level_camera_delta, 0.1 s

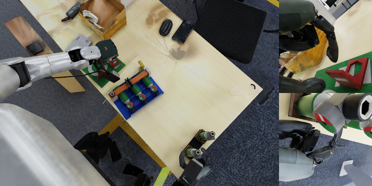R 221 820 5, -13 32 94, 97 -14 18, 53, tips 23 91 131, 2 163 142, -23 94 76, -48 99 82, -69 120 74. L -148 858 435, -13 97 19, -83 0 -56, 31, tips 20 -64 80, 9 -139 139, -18 -102 65, -33 -120 76, -54 -128 64. Camera 901, 0 95 30, 100 0 0

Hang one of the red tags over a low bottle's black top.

R500500500500500500505t500501500i500499500 L502514499499501500498t500500500i500500500
